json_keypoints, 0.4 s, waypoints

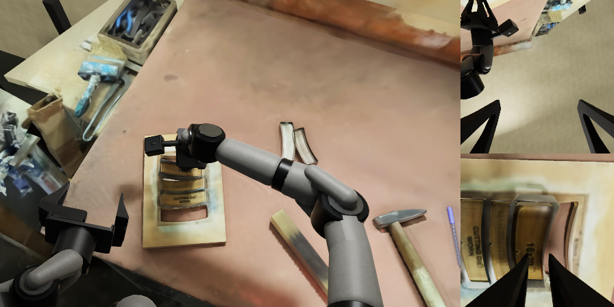R 466 129 47, -4 26 -96, 99 11 -1, 22. L 278 251 326, 93 -2 -36, 12 96 26, 89. Camera 29 18 999, 44 0 -90, 1 -100 1
{"right": {"points": [470.9, 97.8, 162.3, 444.8, 126.9, 46.9, 486.7, 131.5, 46.3]}, "left": {"points": [166.2, 253.3, 369.5, 284.7, 303.0, 340.3, 271.4, 198.8, 311.8]}}

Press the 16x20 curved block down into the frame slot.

{"right": {"points": [466.8, 141.7, 174.9, 442.4, 171.0, 59.2, 484.4, 175.2, 59.1]}}
